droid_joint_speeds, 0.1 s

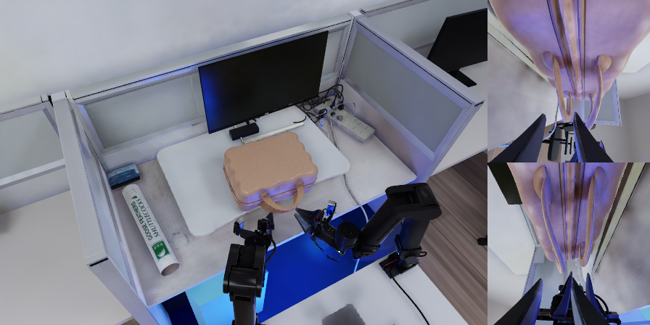R joints 65 99 20 81 43 91, 259 -20 95, 92 39 -2, -3 3 -100, 32. L joints -33 95 16 73 11 -86, 300 61 58, 69 -71 -14, 10 -10 99, 33. Camera -192 401 1092, 57 -28 -77, -44 -90 0

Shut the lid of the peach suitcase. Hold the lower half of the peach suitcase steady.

[0.04, -1.42, -0.47, -0.91, 0.03, 0.00, 0.63, 0.60, -1.45, -0.26, -1.13, 0.54, 0.06, 0.62]
